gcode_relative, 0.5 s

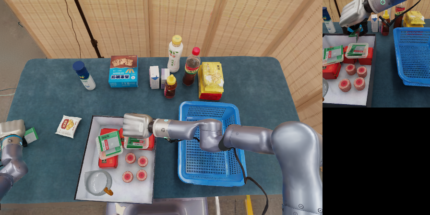R 428 25 143, 0 -1 -100, 12 99 -1, 3, tips -12 94 101, -34 108 130, -34 80 85, -48 80 71, -62 79 58. L 496 537 12, -7 17 -98, 96 29 -2, 73, tips -6 78 133, 8 140 143, 19 78 94, 34 77 79, 51 79 68. Camera 199 -22 831, 41 -7 -91, -12 -99 2

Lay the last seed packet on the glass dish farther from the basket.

T1 G91 G1 X1.2 Y6.7 Z-25.5 A-0.2 B0.3 C0.6 S0.0
T2 G91 G1 X0.0 Y0.0 Z0.0 A0.0 B0.0 C0.0 S78.7
